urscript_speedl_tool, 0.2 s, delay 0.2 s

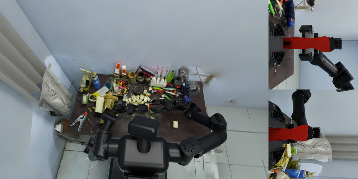R 144 1118 474, -100 0 -3, -3 0 100, 26. L 107 1166 472, 100 2 3, 3 0 -100, 0. Camera 1336, 1 87 49, 100 -1 0

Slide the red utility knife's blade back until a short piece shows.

speedl(in_tool([0.005, 0.004, -0.001, 0.00, 0.01, -0.02]), a=5) # right
rq_move(255) # right
speedl(in_tool([-0.022, 0.000, 0.002, 0.00, 0.00, 0.00]), a=5) # left
rq_move(255) # left
